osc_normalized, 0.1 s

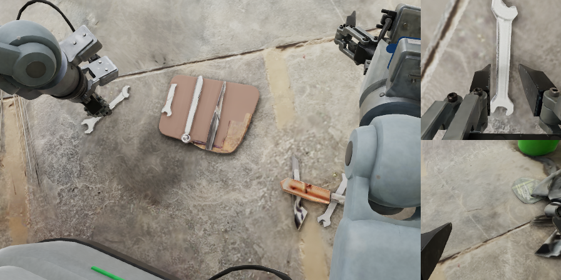R 546 -214 237, 82 11 -57, 13 -99 -1, 101. L 301 253 19, 0 -1 -100, -46 -89 1, 29. Camera 203 -148 855, 13 19 -97, 36 -92 -13

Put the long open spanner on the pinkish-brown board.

[0.000, 0.000, 0.000, 0.000, 0.000, 0.000, -1.00, 0.001, 0.001, -0.006, 0.000, 0.000, 0.000, 0.42]
